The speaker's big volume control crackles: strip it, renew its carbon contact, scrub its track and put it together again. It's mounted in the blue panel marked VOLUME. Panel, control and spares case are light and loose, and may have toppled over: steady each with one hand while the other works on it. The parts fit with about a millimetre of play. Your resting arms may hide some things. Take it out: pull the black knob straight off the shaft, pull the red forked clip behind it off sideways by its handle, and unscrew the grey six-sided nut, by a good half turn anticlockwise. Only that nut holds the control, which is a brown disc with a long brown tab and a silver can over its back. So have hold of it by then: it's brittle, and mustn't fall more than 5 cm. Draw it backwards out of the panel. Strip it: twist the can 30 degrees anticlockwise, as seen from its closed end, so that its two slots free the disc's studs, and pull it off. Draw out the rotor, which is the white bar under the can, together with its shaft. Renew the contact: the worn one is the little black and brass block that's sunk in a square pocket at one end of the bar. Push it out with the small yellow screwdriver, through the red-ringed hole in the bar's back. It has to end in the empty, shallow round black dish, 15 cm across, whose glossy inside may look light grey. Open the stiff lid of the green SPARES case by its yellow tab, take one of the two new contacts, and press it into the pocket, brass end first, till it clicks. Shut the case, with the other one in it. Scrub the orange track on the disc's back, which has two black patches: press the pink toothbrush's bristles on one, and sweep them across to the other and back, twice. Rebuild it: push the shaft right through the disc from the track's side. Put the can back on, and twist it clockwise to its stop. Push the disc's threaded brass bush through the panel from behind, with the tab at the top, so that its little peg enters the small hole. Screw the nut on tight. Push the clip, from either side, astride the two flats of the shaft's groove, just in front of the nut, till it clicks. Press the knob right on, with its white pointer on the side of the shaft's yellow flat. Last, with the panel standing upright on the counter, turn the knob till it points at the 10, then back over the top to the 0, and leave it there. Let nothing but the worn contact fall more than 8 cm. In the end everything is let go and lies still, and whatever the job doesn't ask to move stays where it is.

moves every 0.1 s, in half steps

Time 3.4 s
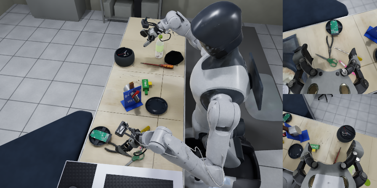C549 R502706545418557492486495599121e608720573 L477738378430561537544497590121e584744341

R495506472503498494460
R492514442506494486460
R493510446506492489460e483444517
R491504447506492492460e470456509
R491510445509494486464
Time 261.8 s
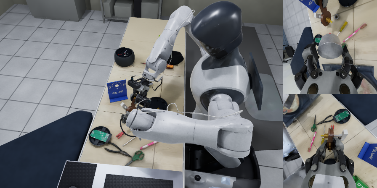C549 R493730431449563441427504568015e560651528 L493711391489582556591532472078e577644334

R503504500529466533490e505488487 L525460515510486496490e539452532
R501502501530464535490 L511492517504492499490e515454541
R503502500541448549490 L504520524502494496490
R501502501547442555490 L505518517
R501504501547442555490e513476471 L503508503
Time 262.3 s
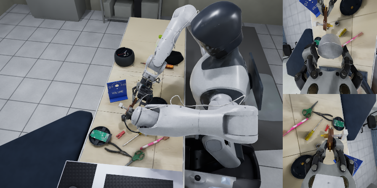C549 R492730432449561440416452523015e563644521 L496710396487580559593530479078e580636340

R501504501547442555490e511482473 Le499470537
R503504500545444553490 Le499464545
R503504500545444553490 L499504493
R501504501547442555490 L497504494
R501502504547444555490e516482465
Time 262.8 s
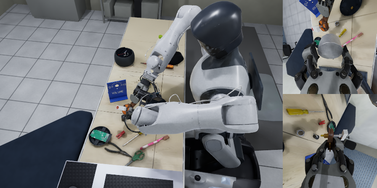C549 R491730433450561438456421457015e567639511 L496710396487580559593530479078e579632346

R501502504547444555490e515486466 Le498478535
R514500486524460543490 Le497472544
R531498468503476530490 L500502492
R538502467498482524490 L499502493
R533502471498486521490
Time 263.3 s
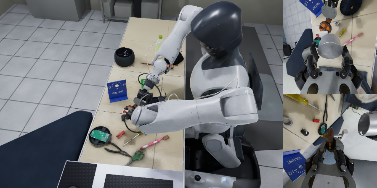C549 R495729427449551431499420440015e570637506 L496710396487580559593530479078e579629351

R527502477500490517490 Le496484531
R517502486500494508490 Le496480537
R514500489500494508490e496504504 L500502494
R512498489498494510490e494504506
R513500488498496507490
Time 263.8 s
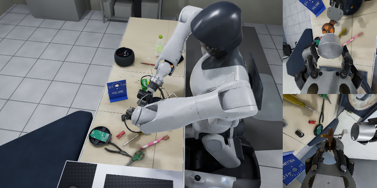C549 R499728424448546428511420441015e569637504 L496710395487580559593530479078e578627356

R510502490500496506490 Le497488525
R512500489500496506490 Le495486532
R510500490498496507490 L499502496
R510500490500496508490e493506504
R509502495500496506490e491506508
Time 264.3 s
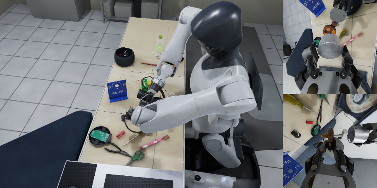C549 R501728421448542426518421442015e569637503 L496710396487580559593530479078e578625359

R507502496
Le498494516
Le497494514
hold
hold
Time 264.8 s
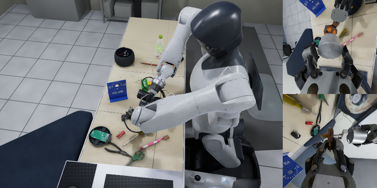C549 R502728421448542425519420443015e568638503 L495710395487580559593530479078e578625361

hold
L503506503503498506490
L506512506505496511490
L513516507505494511490
L511514506507492510490
L508512506504496504490
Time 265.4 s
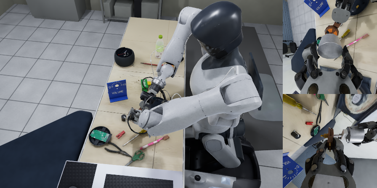C549 R502728421448541425519420443015e568638503 L496713397477576561591539485078e581624360

L506510506
L501506507
L501506507
L497504506
L496504504
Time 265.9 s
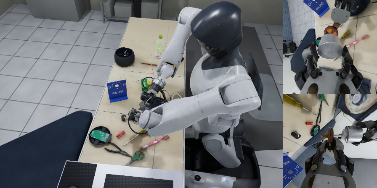C549 R502728421448541425519420443015e568638503 L496714397477576561591539485078e581625359

L493500504
L491500503
L493502504499502499490
L497504506
L498504507499504496490
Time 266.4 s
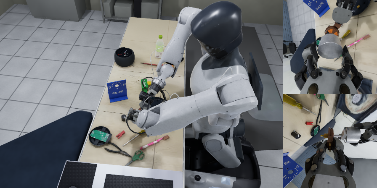C549 R502728421448541425519420443015e568638503 L495715398479576561591538484078e578625360

L500506506499506493490
L498506504497506491490
L498506504497506491490
L498504504499506493490
L500504506499506493490
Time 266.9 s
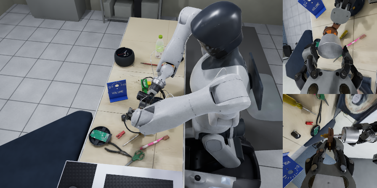C549 R502728421448541425519420443015e568638503 L495716399487578561593531479078e574626361

L500502503499504496490
hold
hold
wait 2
L500506506
L498510513
